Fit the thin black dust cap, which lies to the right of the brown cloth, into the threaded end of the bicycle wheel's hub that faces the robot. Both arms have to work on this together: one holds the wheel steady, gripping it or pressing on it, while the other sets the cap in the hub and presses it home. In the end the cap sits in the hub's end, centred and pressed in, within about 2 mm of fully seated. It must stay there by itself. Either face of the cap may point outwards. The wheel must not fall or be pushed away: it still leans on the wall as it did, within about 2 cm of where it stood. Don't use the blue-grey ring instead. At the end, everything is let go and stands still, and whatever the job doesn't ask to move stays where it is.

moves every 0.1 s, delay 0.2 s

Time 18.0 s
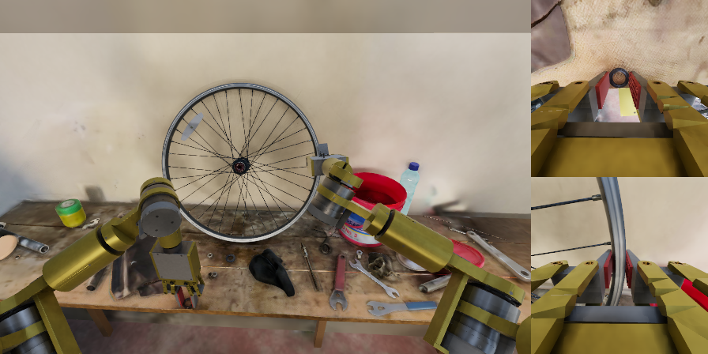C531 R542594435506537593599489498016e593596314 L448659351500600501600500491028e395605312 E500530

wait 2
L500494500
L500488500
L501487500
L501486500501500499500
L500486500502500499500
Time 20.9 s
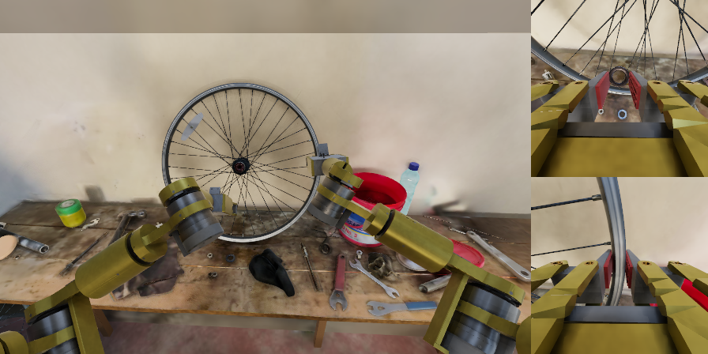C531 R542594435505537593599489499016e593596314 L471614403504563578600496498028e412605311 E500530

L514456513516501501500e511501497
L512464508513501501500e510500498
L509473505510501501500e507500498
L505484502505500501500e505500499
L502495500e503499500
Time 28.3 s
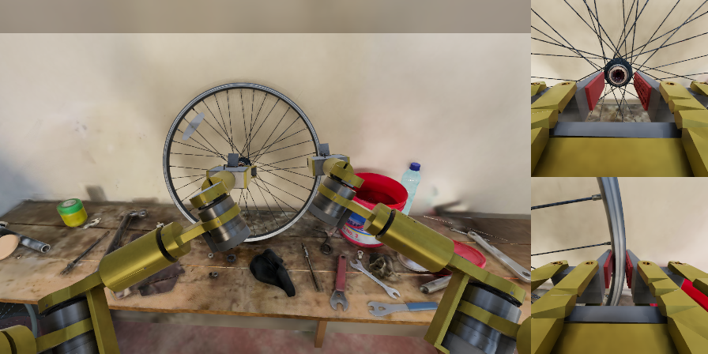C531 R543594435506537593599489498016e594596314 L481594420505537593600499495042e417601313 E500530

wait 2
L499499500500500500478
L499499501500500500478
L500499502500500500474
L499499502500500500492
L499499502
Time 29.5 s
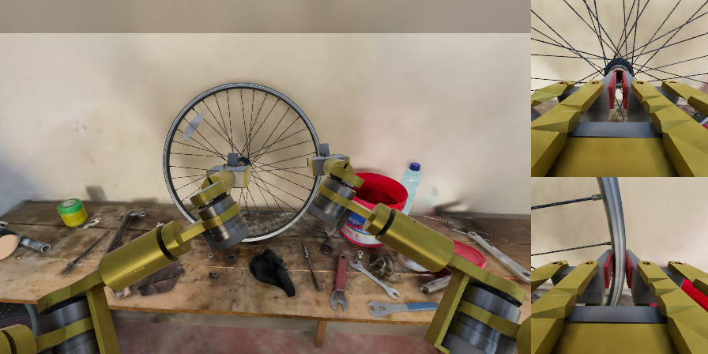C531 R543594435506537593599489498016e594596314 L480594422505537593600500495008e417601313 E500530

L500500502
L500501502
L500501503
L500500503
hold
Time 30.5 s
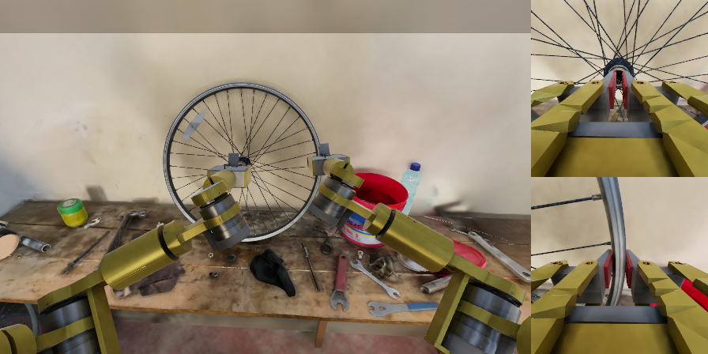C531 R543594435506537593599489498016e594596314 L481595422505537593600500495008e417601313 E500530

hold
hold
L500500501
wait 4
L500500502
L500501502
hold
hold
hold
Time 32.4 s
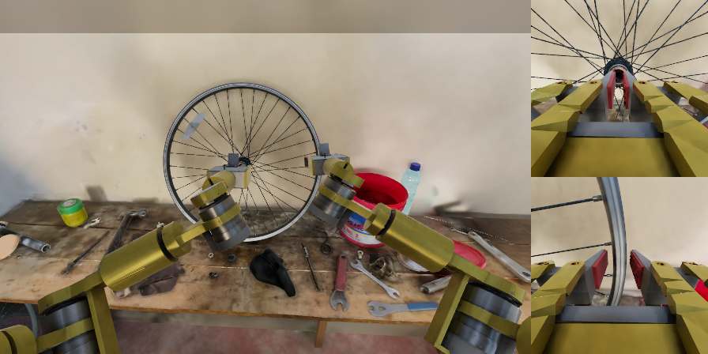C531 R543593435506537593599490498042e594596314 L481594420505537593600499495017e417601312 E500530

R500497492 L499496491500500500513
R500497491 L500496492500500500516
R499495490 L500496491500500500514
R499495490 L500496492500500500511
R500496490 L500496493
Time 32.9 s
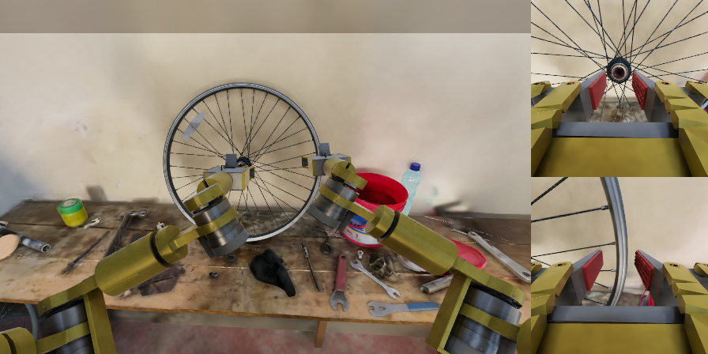C531 R542591430505537593600490498046e594597314 L480592414505537593600499495045e417602312 E500530

R500498494 L500497496
R499496494 L500496495
R500492491 L500494492
R500491490 L500493492
R499492491 L500494494
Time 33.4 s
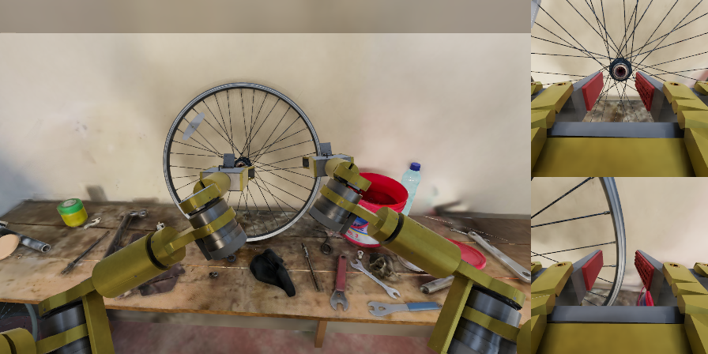C531 R542588425505537593599490498046e594597314 L479590411505538593600500495046e418602312 E500530

R499491492 L500492494
R500489492 L500490494
R499490493 L501491495
R499495497 L501495497
hold
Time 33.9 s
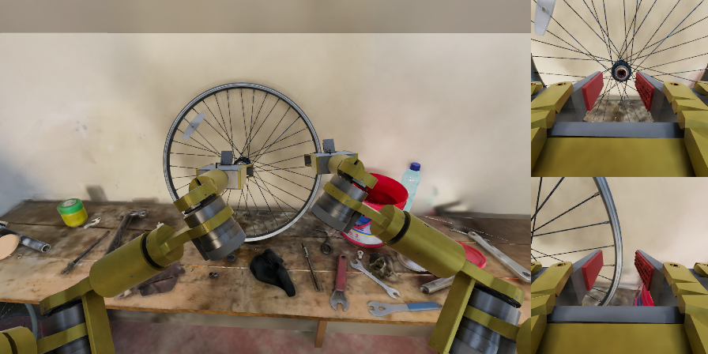C531 R542584421506537593599490498046e593596314 L479586408505538593600500495046e418601312 E500530

hold
hold
hold
hold
hold
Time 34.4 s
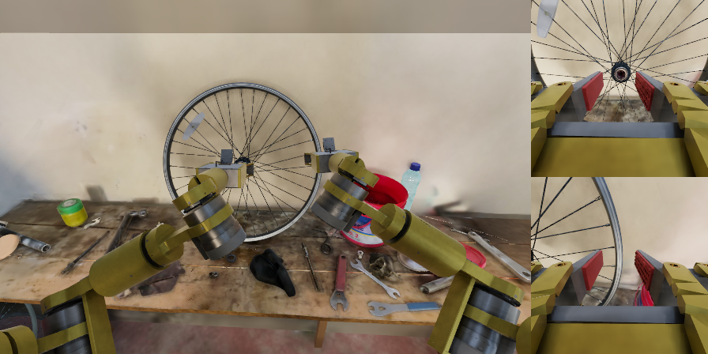C531 R542583421506537593599490498046e593596314 L479585408505537593600500495046e419601312 E500530

hold
hold
hold
hold
hold
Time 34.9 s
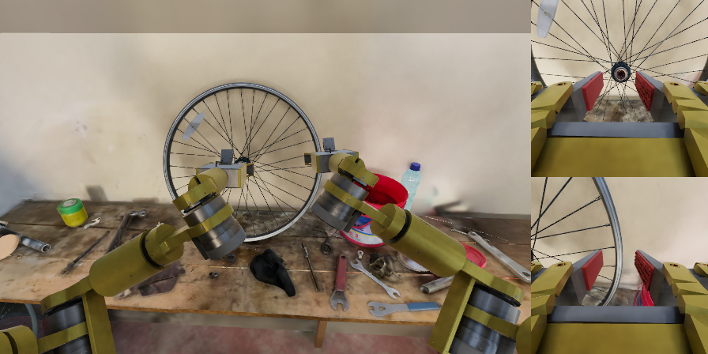C531 R542583421506537593599490498046e593596314 L479585408505537593600500495046e419601312 E500530

hold
hold
hold
hold
hold
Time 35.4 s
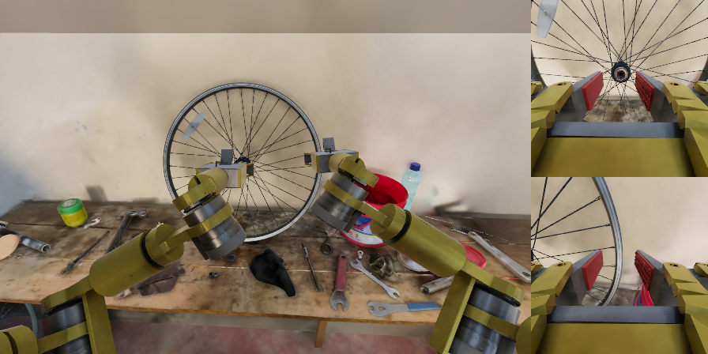C531 R542583421506537593599490498046e593596314 L479585408505537593600500495046e419601312 E500530

done
